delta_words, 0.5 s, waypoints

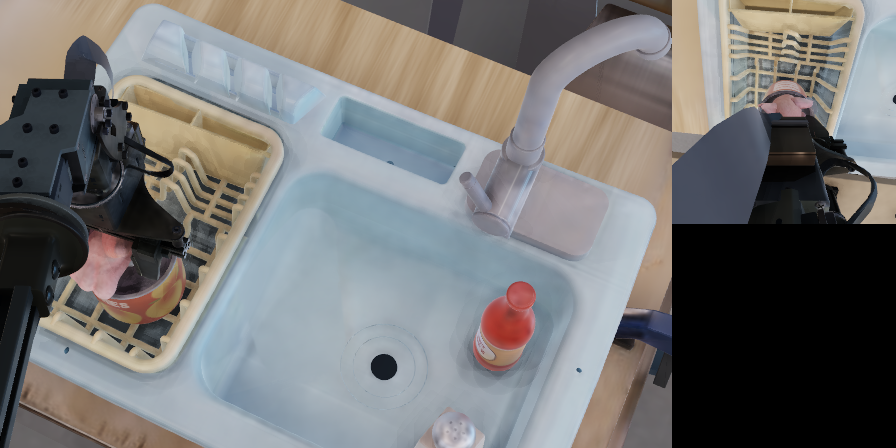R -137 624 260, -1 100 -1, 95 1 -32, 37. Camera 708, 0 92 40, 100 0 0

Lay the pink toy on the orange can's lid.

R down 4 near 1 tipnear 1 close 37
